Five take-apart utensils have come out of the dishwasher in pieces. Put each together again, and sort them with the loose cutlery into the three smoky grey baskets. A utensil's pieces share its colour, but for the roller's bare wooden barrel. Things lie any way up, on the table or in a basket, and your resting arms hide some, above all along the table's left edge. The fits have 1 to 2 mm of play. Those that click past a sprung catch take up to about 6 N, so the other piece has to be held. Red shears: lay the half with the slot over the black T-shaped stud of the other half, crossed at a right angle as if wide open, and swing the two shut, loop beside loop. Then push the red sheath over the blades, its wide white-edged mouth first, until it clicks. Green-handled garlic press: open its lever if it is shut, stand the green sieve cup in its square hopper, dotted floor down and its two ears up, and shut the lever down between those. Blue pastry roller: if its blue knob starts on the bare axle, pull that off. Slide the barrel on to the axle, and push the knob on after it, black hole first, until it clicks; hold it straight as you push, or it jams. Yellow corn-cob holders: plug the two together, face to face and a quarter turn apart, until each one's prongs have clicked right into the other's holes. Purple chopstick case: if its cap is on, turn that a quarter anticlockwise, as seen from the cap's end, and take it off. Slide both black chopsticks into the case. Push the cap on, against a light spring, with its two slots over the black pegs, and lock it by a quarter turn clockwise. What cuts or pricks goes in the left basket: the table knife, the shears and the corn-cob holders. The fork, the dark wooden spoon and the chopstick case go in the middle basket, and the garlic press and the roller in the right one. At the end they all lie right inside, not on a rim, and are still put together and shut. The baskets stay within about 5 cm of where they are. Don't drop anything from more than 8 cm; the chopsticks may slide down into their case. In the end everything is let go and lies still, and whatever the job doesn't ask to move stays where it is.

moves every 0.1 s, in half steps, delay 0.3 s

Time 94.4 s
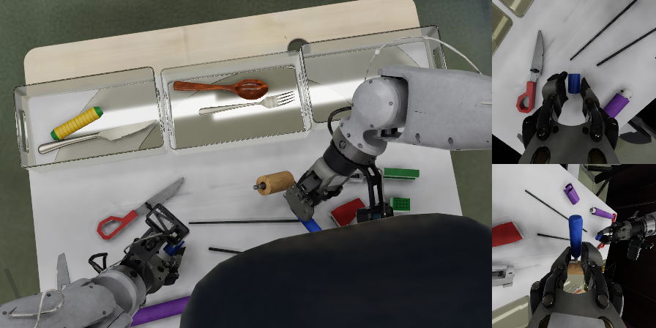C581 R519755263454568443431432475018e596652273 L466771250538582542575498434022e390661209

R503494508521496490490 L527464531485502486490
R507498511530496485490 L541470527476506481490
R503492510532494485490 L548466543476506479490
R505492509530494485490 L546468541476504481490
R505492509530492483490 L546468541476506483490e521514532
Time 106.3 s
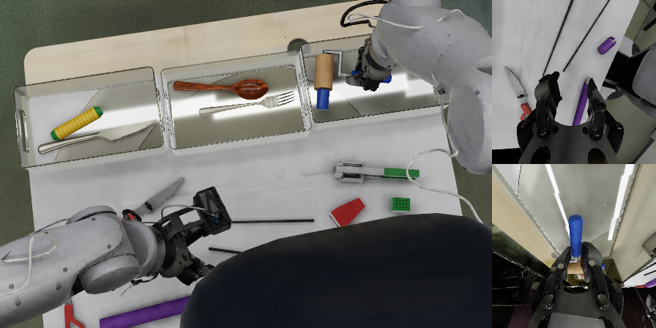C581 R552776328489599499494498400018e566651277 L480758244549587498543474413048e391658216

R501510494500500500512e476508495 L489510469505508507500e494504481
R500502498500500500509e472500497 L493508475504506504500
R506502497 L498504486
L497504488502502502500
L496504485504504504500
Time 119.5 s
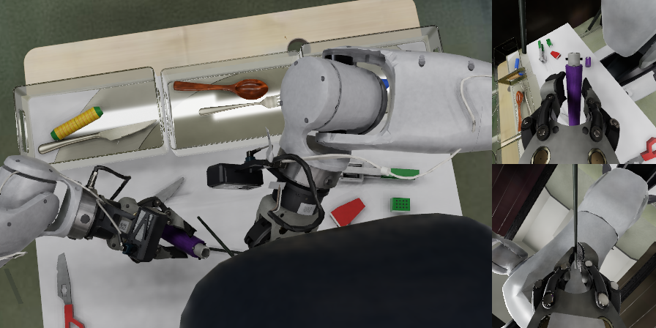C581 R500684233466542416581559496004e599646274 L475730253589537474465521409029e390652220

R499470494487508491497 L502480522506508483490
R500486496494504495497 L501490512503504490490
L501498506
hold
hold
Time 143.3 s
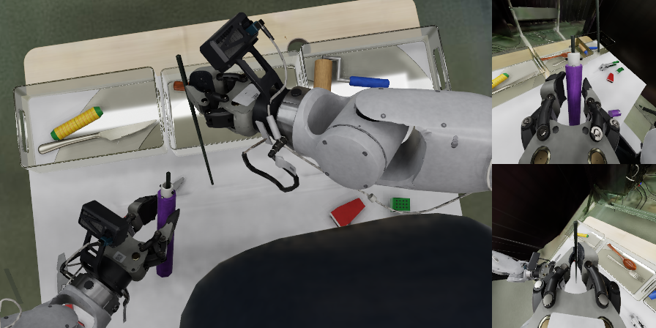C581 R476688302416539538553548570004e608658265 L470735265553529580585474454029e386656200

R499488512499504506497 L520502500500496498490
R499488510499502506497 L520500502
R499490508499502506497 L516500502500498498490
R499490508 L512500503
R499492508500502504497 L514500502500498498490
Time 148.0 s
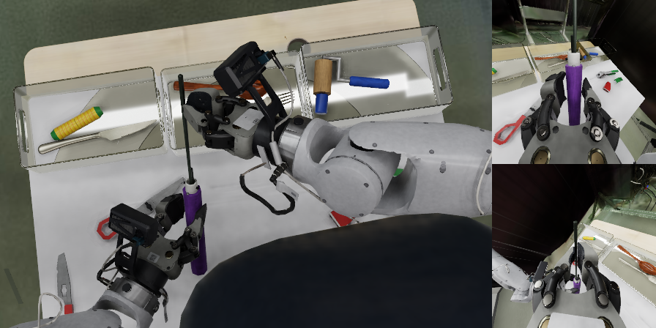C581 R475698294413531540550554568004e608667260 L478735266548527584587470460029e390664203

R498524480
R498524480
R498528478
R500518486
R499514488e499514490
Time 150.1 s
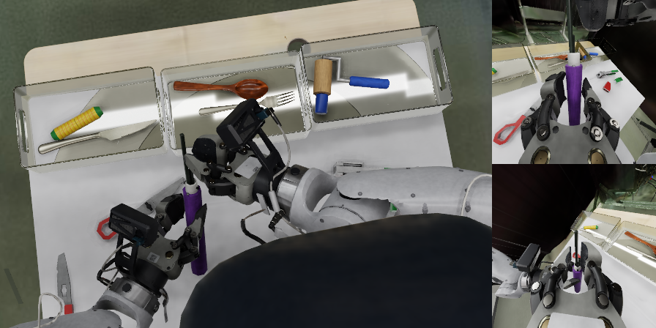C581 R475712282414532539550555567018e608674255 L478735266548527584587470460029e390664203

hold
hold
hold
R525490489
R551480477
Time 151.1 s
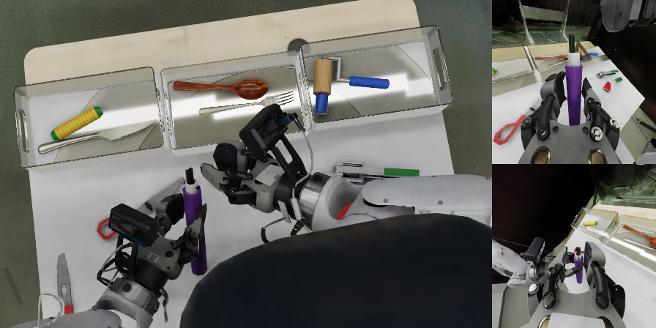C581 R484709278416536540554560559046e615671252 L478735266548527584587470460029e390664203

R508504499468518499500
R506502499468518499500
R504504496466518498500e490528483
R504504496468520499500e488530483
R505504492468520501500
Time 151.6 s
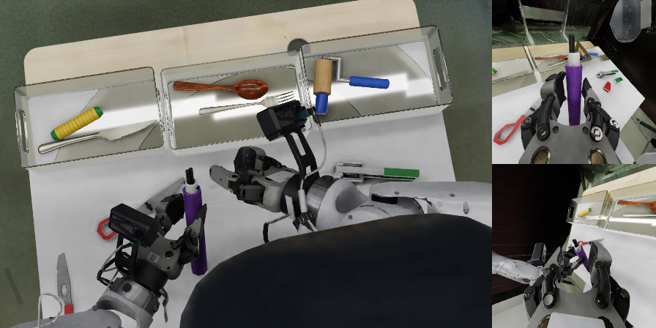C581 R488712278424553539564573525049e615675248 L478735266548527584587470460029e390664203

R505504490468520499500
R507506493470522499500
R503506488470522499500
R506510485468524497500e475528487
R504508484470526499500e473528487
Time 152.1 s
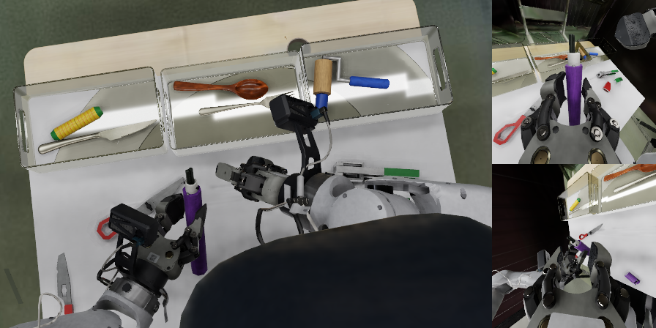C581 R491714276433566536567573490049e611682244 L478735266548527584587470460029e390664203

R506508485474524497500
R506510481472526497500
R504512478472526497500e471524489
R505512476474526495500e473520493
R507512477474528495500
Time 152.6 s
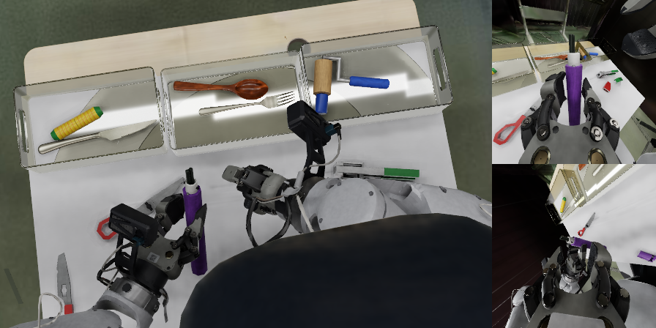C581 R494717272443576531564565458049e606688240 L478735266548527584587470460029e390664203

R507514475476528495500
R507516473476528495500e483504510
R507522469477528493500e488496521
R513526473479528490500
R509530469479530492500
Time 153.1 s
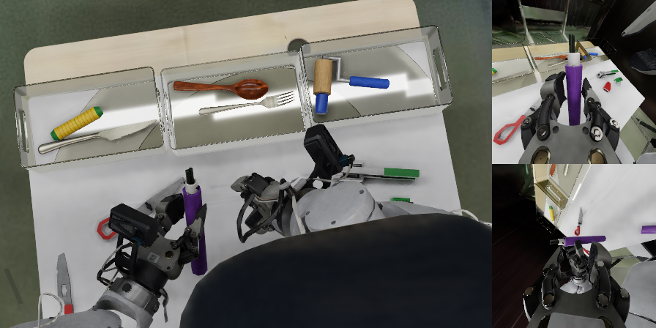C581 R497722265456586525549546426049e599693238 L478735266548527584587470460029e390664203

R508534465479530494500e495484532
R510540461479530492500e502466555
R517542470485528488500
R518550466487530487500
R516556460485532486500e486480537
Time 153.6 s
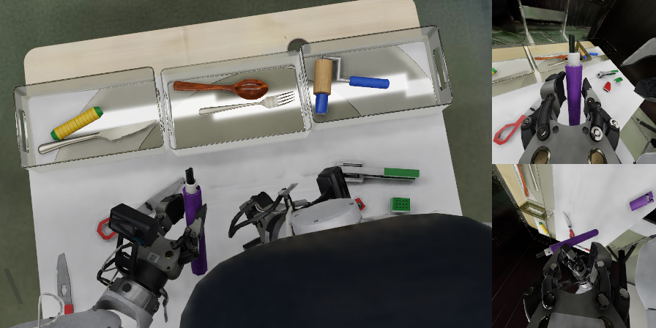C581 R499730257467593518528528408049e597692243 L478735266548527584587470460029e390664203

R516558460487528487500
R514558461489526489500
R509540471493518491500
R510542467491518491500e483498510
R512550465491526491500
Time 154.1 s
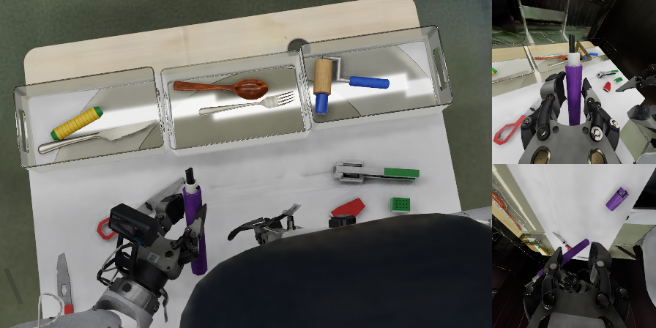C581 R504744246482597513501513401049e594688250 L478735266548527584587470460029e390664203

R509542473493518491500
R510544465491518491500e482506502
R510548463489524491500e479504504
R511540473493518491500
R507534477495516493500
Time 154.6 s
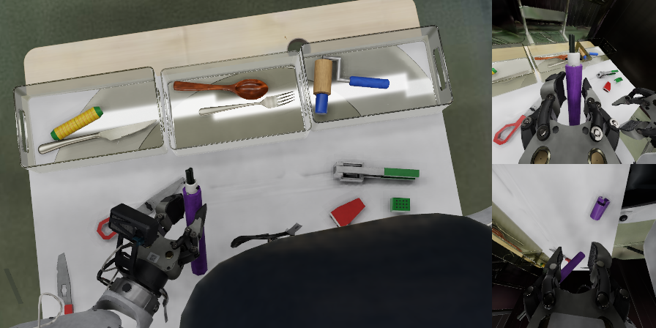C581 R506754239490599508483506402049e590690249 L478735266548527584587470460029e390664203

R507532475495514493500e483500504
R507528475494512495500e482494514
R505522488496510496500
R505516492498506496500
R501514490498506498500
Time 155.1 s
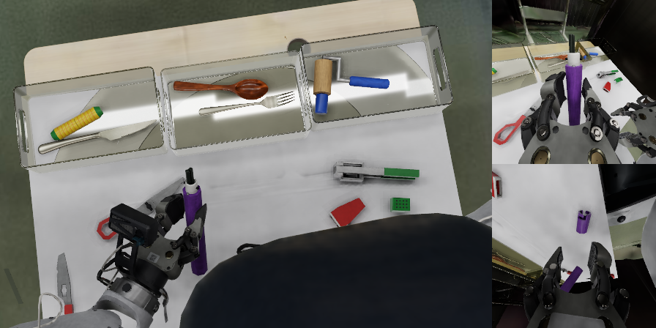C581 R509763232497600503467501406049e587691249 L478735266548527584587470460029e390664203

R501512488496506498500e489494511
R503512490496506498500e488492515
R502512500500504498500
R503512494500504498500
R503510492498504498500
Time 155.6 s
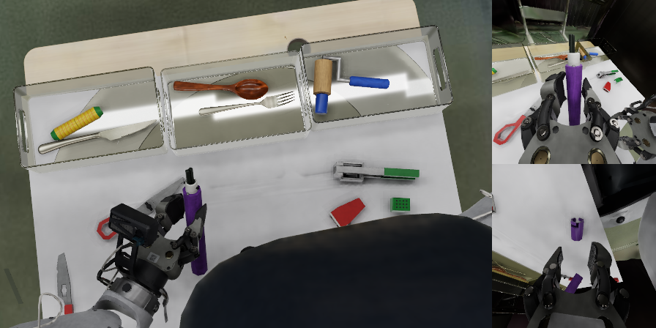C581 R509766229499600500461500408049e585691250 L478735266548527584587470460029e390664203

R501506494e491496507
Re493494509
hold
hold
hold
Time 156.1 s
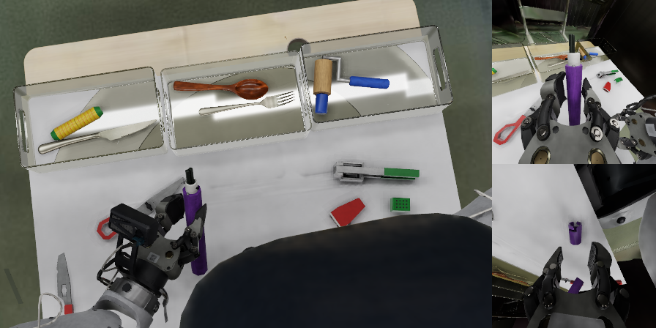C581 R510768228500600499458499409049e584691250 L478735266548527584587470460029e390664203

hold
R496520502
R494534503
R496532498
R496526496
R498524496
R500522496
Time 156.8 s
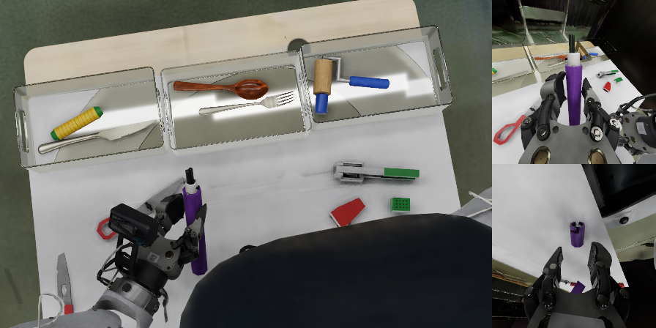C581 R509773230500600500459500409049e583691250 L478735266548527584587470460029e390664203

R498518498e492502501
R498512498e490500503
R500512500
R500514500
R500514496
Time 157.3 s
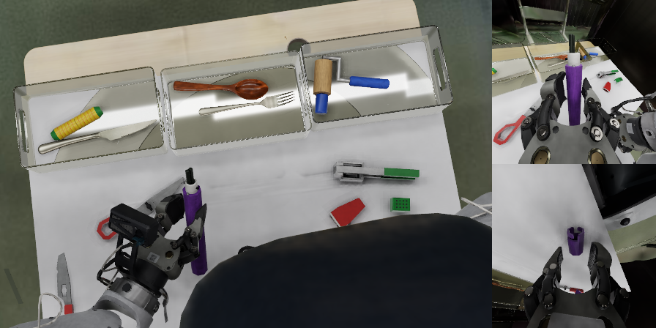C581 R508778229500600499459500409049e582692248 L478735266548527584587470460029e390664203

R501510494
R501506494500498498460
R500502496500498498460
R500500496498500500464
R502500498498500500473
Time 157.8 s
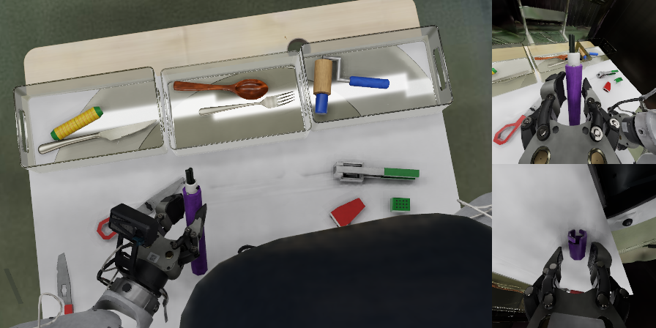C581 R508781229501600500459500409032e581693248 L478735266548527584587470460029e390664203

R502500500500500500473
R502500500500500500473
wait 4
R500470500
R500440500500498502490
R496446504
R499448508497484508490
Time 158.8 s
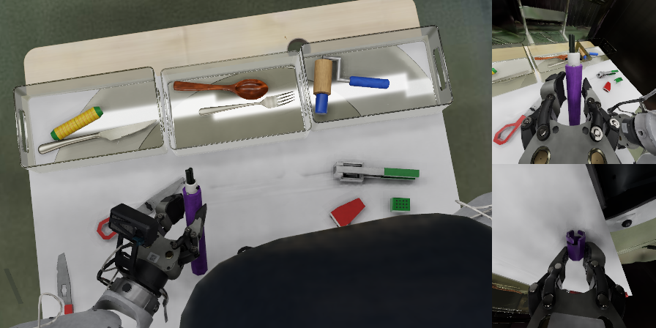C581 R509777229501600499459500409029e582691250 L478735266548527584587470460029e390664203

R501438508495470512490
R500442516495466513490 L506498499501510506490
R500454516492466515490 L510498499505520513490
R500460516494468515490e529456533 L512494503506526515490
R502462516494468515490e524454535 L514494503508530519490
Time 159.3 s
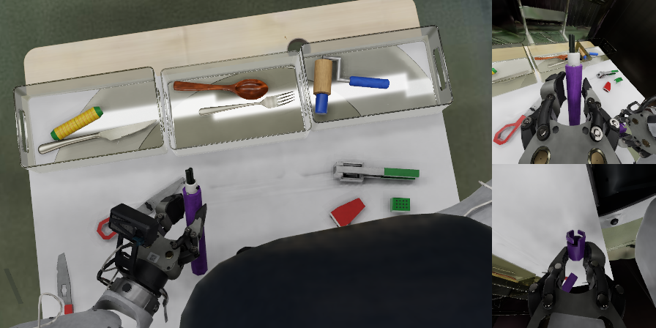C581 R508763229492599493482492402029e587685256 L479735266551528581585473456029e389662204

R502464518497466514490 L514492503510532519490
R504466519497468514490 L514492502508532519490
R500464514496468518490 L512494503508530519490
R500464516498468518490 L514490503510530517490
R502464516498468518490 L514492503510532515490
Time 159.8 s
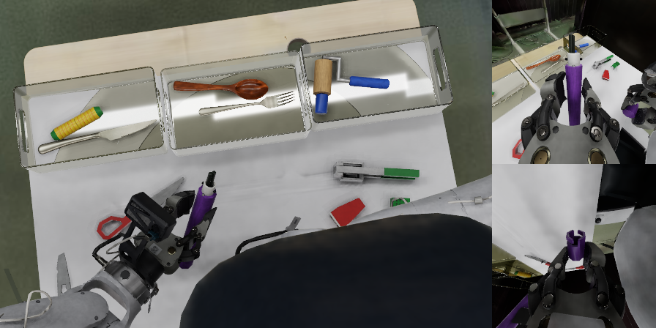C581 R507753232482597483515486402028e594675262 L483735266567533566572490432029e388656208

R500464516498468518490 L514492503510532515490
R500464518500470518490 L512494505512532515490e499488508
R500462516500470520490 L514492503515534514490e501492510
R500464516500470522490 L509494507515532512490
R500464518502472522490 L511494507515532512490
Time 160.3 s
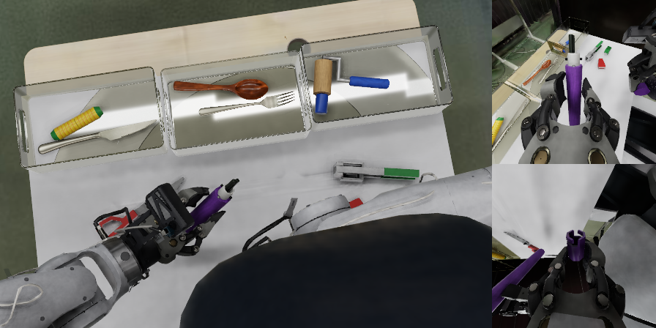C581 R507744234472592473547488412028e601668264 L487733265580538547548506413029e387652212

R500464518502472522490 L513494505515532510490
R500464516502472522490 L516494504515534510490
R500464516504472523490 L514494503515534508490
R500464516503472525490 L513492505515534506490
R500464516503474525490 L513496505515532506490
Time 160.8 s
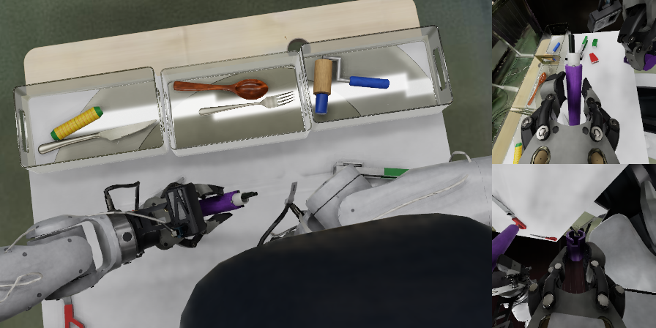C581 R507735236462585463571501430028e608662264 L491731265588541526518521404029e389650218

R500466518505476525490 L515494506516532504490
R500466516505476527490 L516494504516534502490
R501466512505476527490e514468503 L514496503516534500490e521508530
R501466512505476527490e509458511 L514496503516534500490e523510531
R504468517507474525490 L515494506516534498490
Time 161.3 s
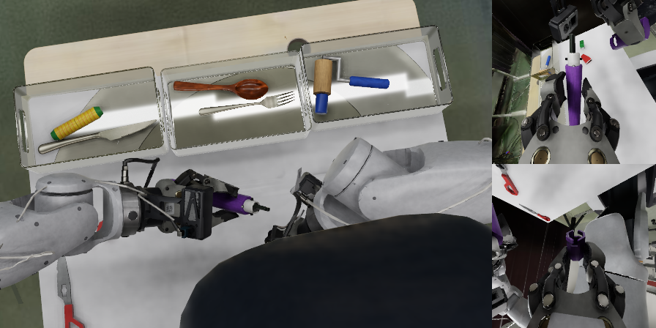C581 R506725238453576455584523451028e612658262 L495730265591541503487535407029e393649227

R502468516507476527490 L516494504515534496490
R500470514505480525490 L513496505514530498490
R501482510504488515490e499468510 L508500503508518499490
R501486510505490513490e497466514 L508498503508516497490
R501484506505488513490 L506500501508520497490
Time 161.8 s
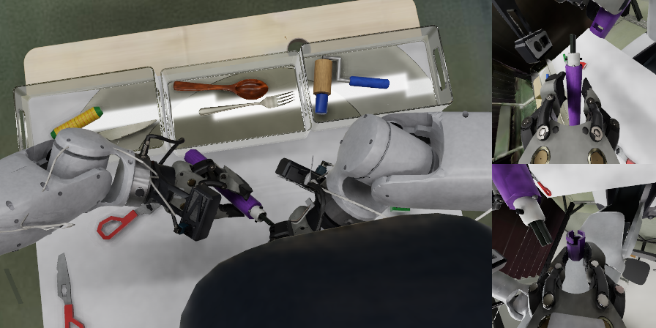C581 R506716240446566447584545471028e614652263 L498728266590539482463547420029e399650235

R501484508505490513490 L508498503508518497490
R499488506503492510490 L506498505506514499490
R501490506501492508490 L506498501508516499490
R499490506501490510490 L510498501510522497490
R499492506503494508490 L508498501508518497490
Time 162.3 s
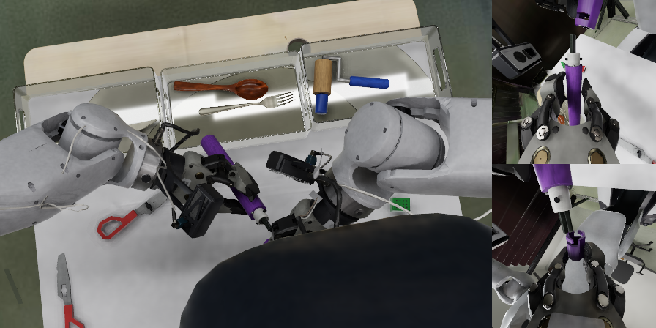C581 R506712241445562444581554479028e615648264 L500728266588538472454553428029e404651240

R500496504 L508498505506514497490
Re498490504 L504500502506514497490
Re495490506 L504500502506510499490
hold
hold
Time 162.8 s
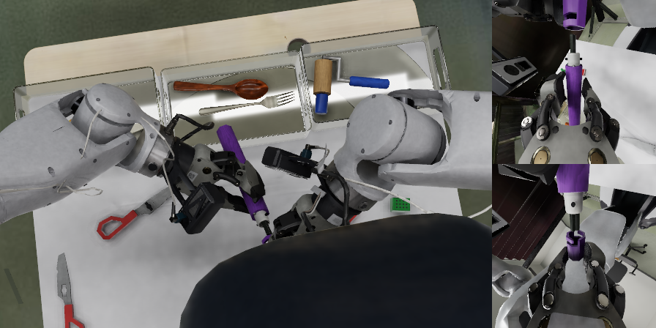C581 R506711242444559442579559483028e614647265 L502727266584538461446559440029e409651244

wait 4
R495506508500498498490
R493510513500496498490
R495512513
R497510512
R497508512
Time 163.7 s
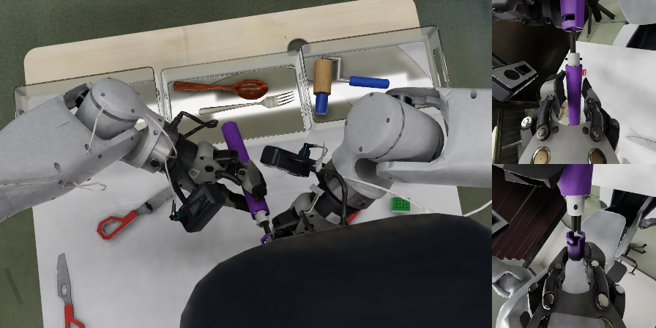C581 R505712243445560442580558485028e613646266 L502727266583539460445560442029e411651245

R497510512
R497510510
R499510508
R500506504
hold
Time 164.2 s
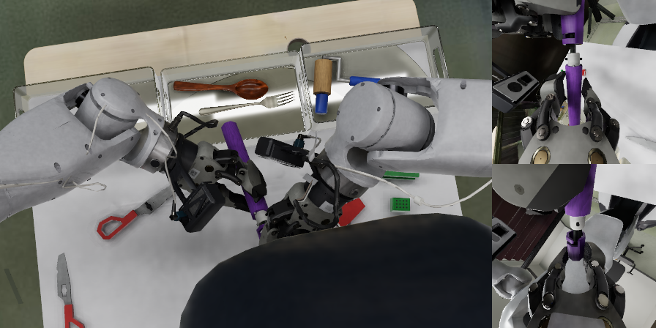C581 R504714246445560442580558485028e611646267 L502727266583539460445560442029e411651245

hold
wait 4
R500504504
R499506508
R497508510
R497508510
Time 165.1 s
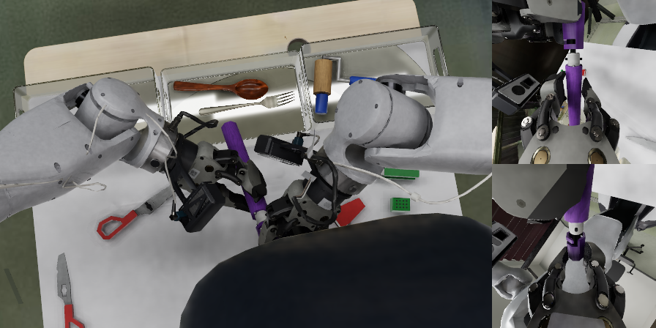C581 R504715247445560442580558485028e610646268 L502727266583539460444560442029e411651245

R497506508
R500504504
hold
hold
hold
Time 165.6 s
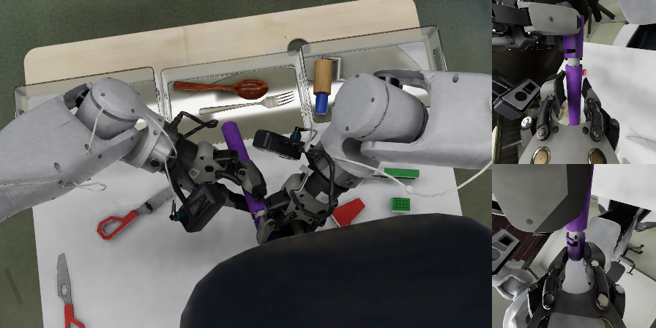C581 R503716249445560442580558485028e608647269 L502727266583539460444560442029e411651245

hold
R498502504
R497506508498502500490
R497506508
R497506508
R497508510
R497506508
R497504506
